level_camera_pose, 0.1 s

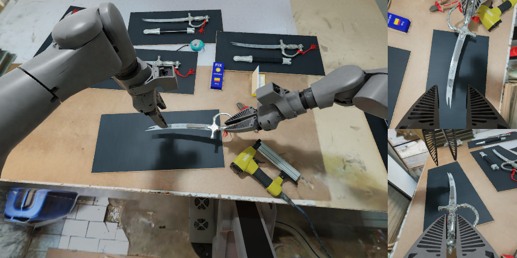R 112 601 255, -75 66 -3, 15 21 97, 20. L -116 559 276, 16 99 -2, 14 -5 -99, 65. Camera 719, -2 93 38, 100 2 0
R528650314425566497515521597020 L471640319516599498514495401065

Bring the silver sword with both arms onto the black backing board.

R525651314425566494511521597000 L470639321512599498508497400066
